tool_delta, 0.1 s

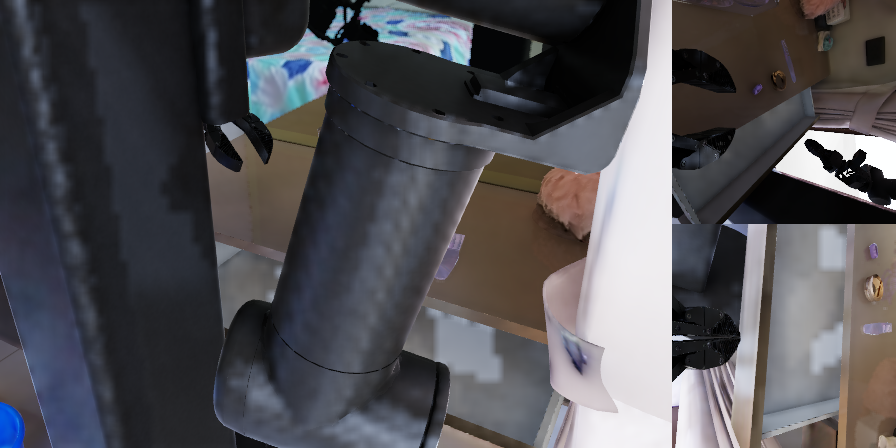R 46 509 486, 26 77 58, 91 1 -41, 0. L -137 383 941, 52 52 -67, -79 0 -61, 45. Camera 604, 0 47 88, 100 0 0

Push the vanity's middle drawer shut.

R491502524499501500500 L500500500500500500501
